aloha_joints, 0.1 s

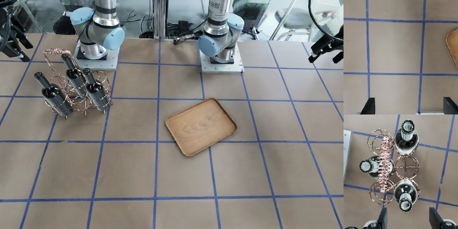R joints 58 -107 101 -81 -85 -133, 381 -427 358, -2 10 -99, 98 19 0, 59. L joints -46 -82 -94 -95 90 43, 394 574 366, -3 -2 -100, 3 -100 2, 88. Camera 871 13 820, -49 6 -87, 2 100 5
[-0.798, -1.435, -1.641, -1.666, 1.575, 0.756, 1.00, 1.012, -1.865, 1.764, -1.413, -1.475, -2.330, 0.67]

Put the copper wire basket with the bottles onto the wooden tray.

[-0.798, -1.435, -1.641, -1.666, 1.575, 0.756, 1.00, 1.086, -1.977, 1.802, -1.353, -1.483, -2.255, 0.66]
